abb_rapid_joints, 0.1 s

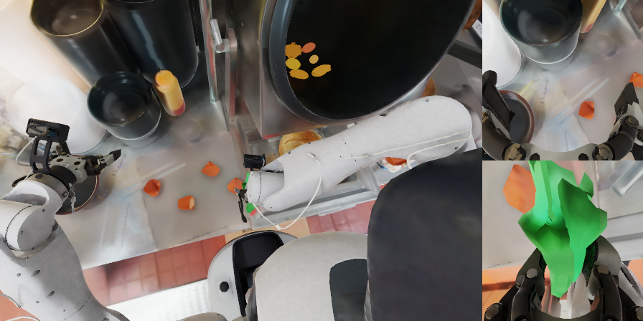R joints -152 95 143 -105 136 40 -29, 268 53 71, 8 6 -100, -26 -96 -7, 41. L joints 82 -44 -122 -105 21 -27 -72, 456 444 271, 75 -32 -58, -37 -93 3, 121. Camera 180 163 870, 26 -12 -96, -22 -97 6
T_ROB_R: MoveAbsJ [-152.3,94.7,142.9,-105.3,136.0,40.5,-29.2], vmax, fine, tool0;
T_ROB_R: g_MoveTo 41.1;
T_ROB_L: MoveAbsJ [82.5,-44.4,-121.8,-105.2,21.1,-27.1,-72.1], vmax, fine, tool0;
T_ROB_L: g_MoveTo 120.6;

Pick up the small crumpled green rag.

T_ROB_R: MoveAbsJ [-152.7,103.2,144.0,-97.7,140.8,42.5,-29.8], vmax, fine, tool0;
T_ROB_R: g_MoveTo 36.5;
